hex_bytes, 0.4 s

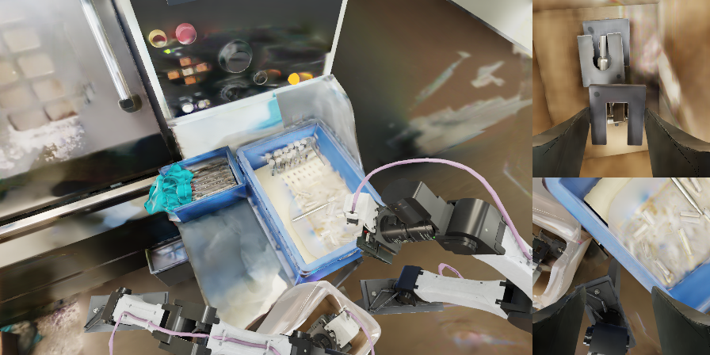R 227 695 202, -54 83 17, 29 0 96, 62. L 161 982 -10, 51 81 30, 62 -10 -78, 50. Camera 1068, 0 89 46, 100 0 0

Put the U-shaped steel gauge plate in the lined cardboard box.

80080080080080080047F7337BB8F68347E5810E9E
